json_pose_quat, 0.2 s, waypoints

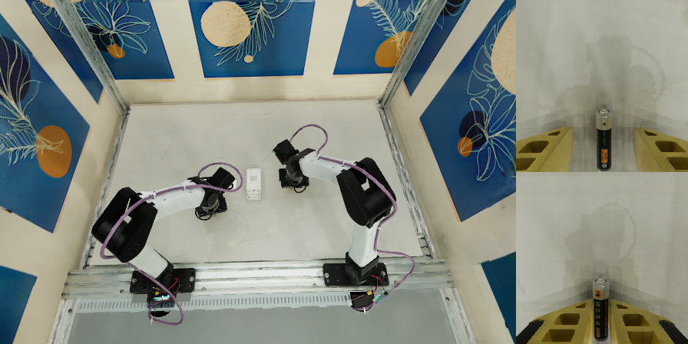R 333 -130 16, 25 -1 -97, -1 -100 1, 9. L 241 163 15, 24 7 -97, 24 -97 -1, 39. Camera -176 3 956, 51 -1 -86, -3 -100 -1
{"right": {"position": [0.333, -0.130, 0.016], "rotation": [0.005, 0.992, -0.005, 0.127], "gripper": 0.009}, "left": {"position": [0.241, 0.163, 0.015], "rotation": [0.022, -0.985, -0.119, -0.126], "gripper": 0.039}}

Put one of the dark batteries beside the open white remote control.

{"right": {"gripper": 0.006}, "left": {"position": [0.241, 0.162, 0.015], "gripper": 0.038}}
